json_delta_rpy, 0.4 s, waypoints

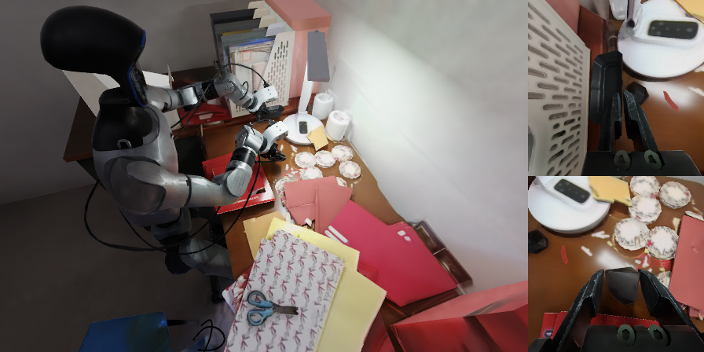R 363 68 59, 66 11 -75, 18 -98 1, 45. L 389 272 74, 65 21 -73, 2 -97 -26, 2. Camera 150 -427 647, 18 57 -80, 95 -30 0

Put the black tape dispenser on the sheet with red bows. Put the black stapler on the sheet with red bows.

{"right": {"position": {"x": -38.6, "y": -139.8, "z": 51.8}, "rotation": {"roll": 1.1, "pitch": -5.9, "yaw": -7.9}, "grip": 0.00}, "left": {"position": {"x": -26.6, "y": -150.2, "z": 32.0}, "rotation": {"roll": 3.3, "pitch": -0.6, "yaw": -25.7}, "grip": 0.00}}
